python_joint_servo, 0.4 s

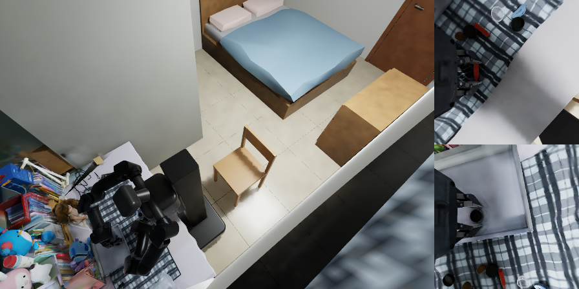R joints -70 -14 109 -79 115 -63 -7, 388 -66 19, 0 0 -100, -97 25 0, 41. L joints -59 14 -126 -120 -7 65 -47, 162 3 13, -5 -1 -100, -62 78 3, 45. Camera -88 562 1846, -31 -41 -86, -80 60 0
right.servo_j([-1.217, -0.242, 1.895, -1.377, 2.005, -1.105, -0.120])
right.gripper.move(0.041)
left.servo_j([-1.037, 0.238, -2.195, -2.086, -0.120, 1.140, -0.814])
left.gripper.move(0.045)

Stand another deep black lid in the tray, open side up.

right.servo_j([-1.303, -0.324, 1.915, -1.606, 2.010, -1.151, -0.118])
right.gripper.move(0.042)
left.servo_j([-1.224, 0.284, -2.255, -2.198, -0.147, 0.980, -0.878])
left.gripper.move(0.034)
